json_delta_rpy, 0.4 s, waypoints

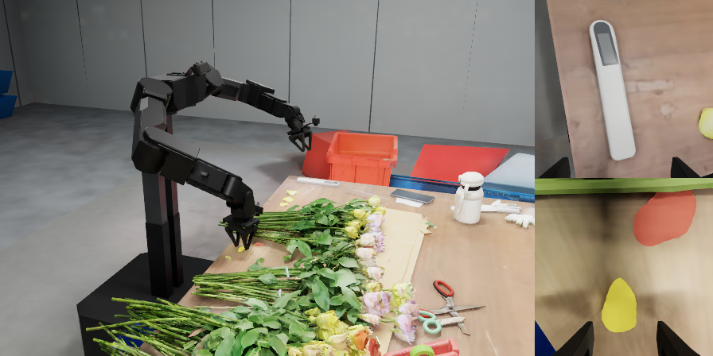R 404 -375 22, 1 0 -100, 96 -27 1, 38. L 418 323 147, 46 -24 -85, -18 -97 17, 59. Camera 973 -1739 788, -31 89 -34, 94 33 0

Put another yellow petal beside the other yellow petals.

{"right": {"position": {"x": -2.0, "y": 4.6, "z": -10.5}, "rotation": {"roll": -0.2, "pitch": 0.7, "yaw": 0.7}, "grip": 0.40}, "left": {"position": {"x": 0.1, "y": -0.1, "z": 0.0}, "grip": 0.60}}
